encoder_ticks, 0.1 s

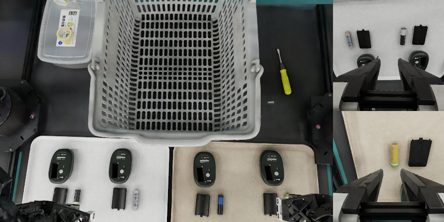R joints 53 -9 45 0 56 -37, -200 -313 67, 2 -1 -100, -1 100 -1, 25. L joints -43 0 15 0 75 50, -239 207 170, -1 -1 -100, 4 100 -1, 25. Camera -163 -14 797, 24 4 -97, 5 -100 -3
2648,1949,2555,2046,2682,1625,25,1557,2053,2215,2048,2896,2613,25

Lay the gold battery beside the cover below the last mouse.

2703,1865,2468,2047,2842,1673,26,1557,2053,2215,2048,2896,2613,26
